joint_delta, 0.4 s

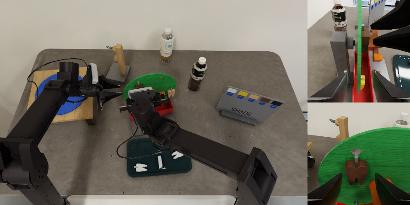R joints 53 104 78 4 38 13, 411 42 235, 92 19 -34, 21 -98 0, 43. L joints -2 105 85 -34 63 52, 423 129 224, 21 -90 -38, -97 -23 1, 31. Camera 1 3 873, 50 -1 -87, 0 -100 1

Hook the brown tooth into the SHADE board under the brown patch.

R485522527499479488499 L500500500500500500498
